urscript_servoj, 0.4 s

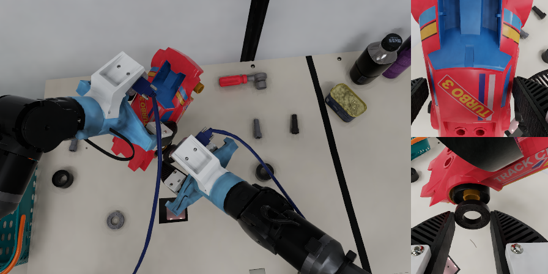R joints 41 84 -54 4 11 -5, 329 2 166, 59 54 -60, 67 -74 -1, 39. L joints -26 101 -101 -16 62 26, 409 41 228, 39 -44 -81, -73 -68 1, 94. Camera 169 -44 723, 33 -3 -94, -11 -99 -1
servoj([0.7141, 1.4594, -0.9388, 0.0641, 0.1997, -0.0817]) # right
rq_move(151) # right
servoj([-0.4567, 1.7577, -1.7606, -0.2785, 1.0786, 0.4552]) # left
rq_move(5) # left

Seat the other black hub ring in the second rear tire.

servoj([0.7307, 1.4835, -0.9962, -0.0482, 0.2582, 0.0407]) # right
rq_move(186) # right
rq_move(111) # left
